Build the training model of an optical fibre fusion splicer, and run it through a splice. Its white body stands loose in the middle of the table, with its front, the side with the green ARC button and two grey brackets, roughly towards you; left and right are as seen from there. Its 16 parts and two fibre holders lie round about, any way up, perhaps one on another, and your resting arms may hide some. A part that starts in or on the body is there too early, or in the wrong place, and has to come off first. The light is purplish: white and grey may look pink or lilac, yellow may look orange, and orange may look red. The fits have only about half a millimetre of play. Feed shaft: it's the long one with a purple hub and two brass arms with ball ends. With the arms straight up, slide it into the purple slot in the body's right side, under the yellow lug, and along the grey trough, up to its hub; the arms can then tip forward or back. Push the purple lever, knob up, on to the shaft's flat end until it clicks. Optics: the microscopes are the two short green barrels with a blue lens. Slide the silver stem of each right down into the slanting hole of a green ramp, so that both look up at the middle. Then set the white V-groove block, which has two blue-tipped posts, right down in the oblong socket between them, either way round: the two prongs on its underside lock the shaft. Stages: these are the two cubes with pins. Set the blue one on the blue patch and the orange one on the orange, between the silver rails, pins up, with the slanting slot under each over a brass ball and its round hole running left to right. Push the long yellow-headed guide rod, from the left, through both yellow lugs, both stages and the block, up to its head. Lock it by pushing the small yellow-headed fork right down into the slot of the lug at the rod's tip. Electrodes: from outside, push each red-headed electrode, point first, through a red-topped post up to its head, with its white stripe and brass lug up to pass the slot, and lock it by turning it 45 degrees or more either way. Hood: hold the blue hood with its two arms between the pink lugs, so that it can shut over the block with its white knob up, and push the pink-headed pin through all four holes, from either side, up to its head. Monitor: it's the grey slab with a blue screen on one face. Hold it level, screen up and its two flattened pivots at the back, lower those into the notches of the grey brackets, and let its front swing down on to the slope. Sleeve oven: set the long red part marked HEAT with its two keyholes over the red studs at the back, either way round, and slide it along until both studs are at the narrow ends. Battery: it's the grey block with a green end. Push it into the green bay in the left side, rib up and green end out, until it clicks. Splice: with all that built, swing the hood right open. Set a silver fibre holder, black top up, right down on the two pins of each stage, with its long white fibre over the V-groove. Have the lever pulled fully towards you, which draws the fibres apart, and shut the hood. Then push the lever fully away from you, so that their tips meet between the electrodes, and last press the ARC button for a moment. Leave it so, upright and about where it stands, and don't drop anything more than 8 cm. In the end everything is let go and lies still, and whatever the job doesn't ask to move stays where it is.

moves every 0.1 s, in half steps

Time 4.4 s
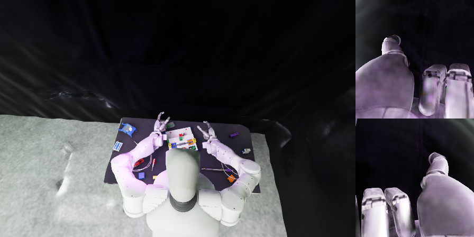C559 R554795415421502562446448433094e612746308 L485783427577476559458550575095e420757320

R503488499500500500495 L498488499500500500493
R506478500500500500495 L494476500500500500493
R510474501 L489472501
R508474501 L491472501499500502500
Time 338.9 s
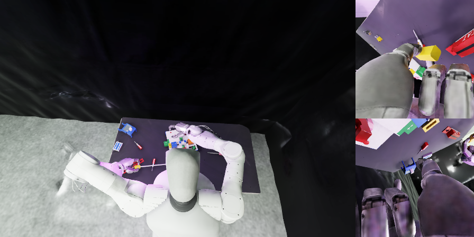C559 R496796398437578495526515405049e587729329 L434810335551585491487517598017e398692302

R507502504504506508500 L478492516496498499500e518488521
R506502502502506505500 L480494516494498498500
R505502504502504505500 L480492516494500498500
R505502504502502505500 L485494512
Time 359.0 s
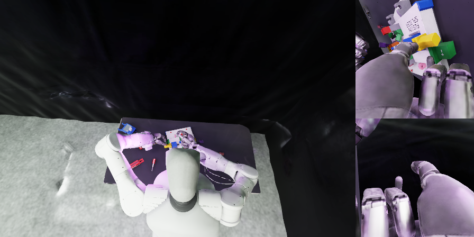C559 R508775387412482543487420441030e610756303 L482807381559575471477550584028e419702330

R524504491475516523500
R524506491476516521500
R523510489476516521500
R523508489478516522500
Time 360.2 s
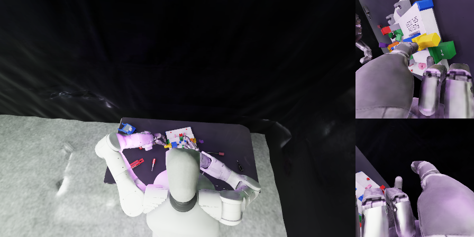C559 R521780381437478574510403480030e612765289 L482807381559575471477550584028e419702330

R519514487483512513500
R519514487483512513500
R517514487483510513500e506498487
R517514487483510513500e510496489
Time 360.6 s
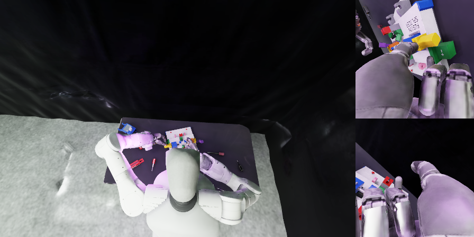C559 R525783378446483582519402492030e612766284 L482807381559575471477550584029e419702330

R519512487485512514500
R510510491491506508500
R510512489491506508500
R515514486485510512500
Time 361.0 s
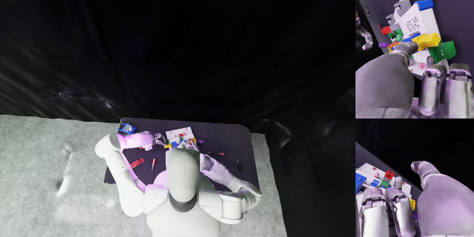C559 R528786376453486587526404499030e613767281 L482807381559575471477550584029e419702330

R516516484483510513500e506500483
R510510489489506509500e506496494
R510508489491506508500
R513512486486508510500
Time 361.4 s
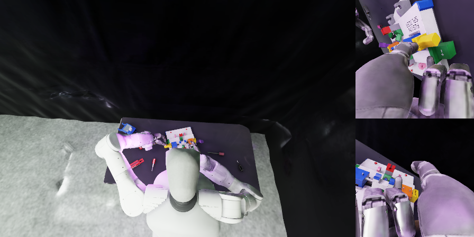C559 R530788374458491590533406506030e613768278 L482807381559575471477550584029e419702330

R515516482483510511500
R511512487490508509500
R508512488490506509500
R512512483485508512500
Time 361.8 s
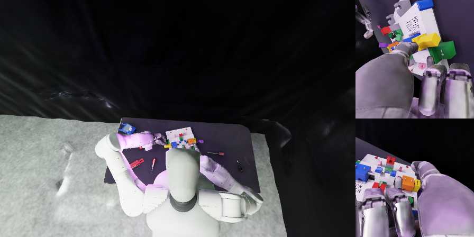C559 R533791370465497594542410513030e613769273 L482807381559575471477550584029e419702330

R513514481483510511500
R509512486489506509500e508494494
R508512484489506509500e512490496
R514512484486508510500
